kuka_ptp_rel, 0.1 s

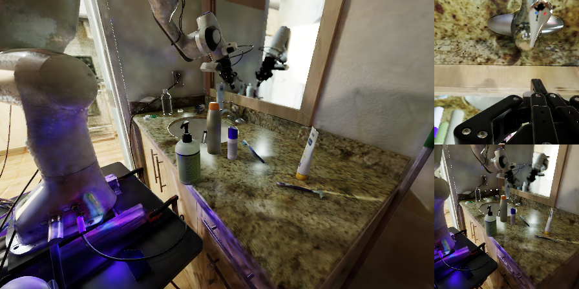R joints 23 24 -16 -101 -12 151 31, 758 101 197, 48 -12 -87, 22 97 -1, 0. Camera -18 -507 327, 66 61 -44, 68 -73 2

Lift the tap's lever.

PTP_REL {A1 0.16, A2 0.03, A3 -0.16, A4 0.07, A5 -0.12, A6 -0.14, A7 0.38}
